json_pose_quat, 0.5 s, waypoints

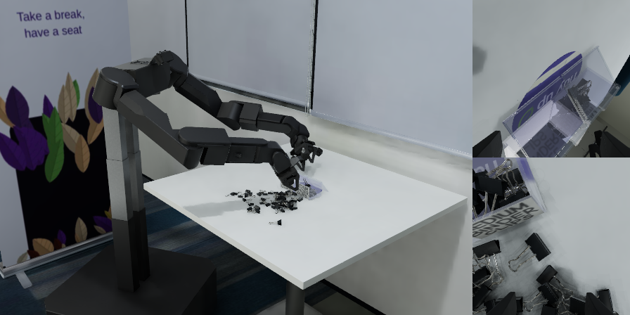R 609 -14 79, 33 42 -85, 59 -79 -16, 40. L 598 263 58, 40 -72 -56, 62 -24 75, 60. Camera 987 -1670 802, -32 88 -34, 94 34 0
{"right": {"position": [0.609, -0.014, 0.079], "rotation": [0.156, -0.919, -0.283, -0.227], "gripper": 0.040}, "left": {"position": [0.598, 0.263, 0.058], "rotation": [0.468, 0.787, 0.401, 0.017], "gripper": 0.060}}

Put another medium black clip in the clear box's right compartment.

{"right": {"position": [0.611, -0.075, 0.085], "rotation": [0.117, -0.944, -0.250, -0.184], "gripper": 0.041}, "left": {"position": [0.598, 0.264, 0.058], "rotation": [0.467, 0.787, 0.402, 0.018], "gripper": 0.061}}
